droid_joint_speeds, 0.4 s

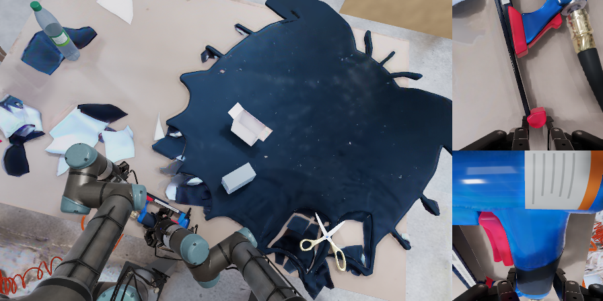R joints 141 -54 115 -188 -69 -25, 239 357 25, 7 66 -75, -99 12 1, 48. L joints 107 -84 133 -137 -94 -52, 336 524 16, -3 -8 -100, -93 36 0, 20. Camera 274 149 1055, 30 4 -95, 34 -94 7

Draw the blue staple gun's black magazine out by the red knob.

[0.00, 0.00, 0.00, 0.00, 0.00, 0.00, 0.91, 0.00, 0.00, 0.00, 0.00, 0.00, 0.00, 1.00]
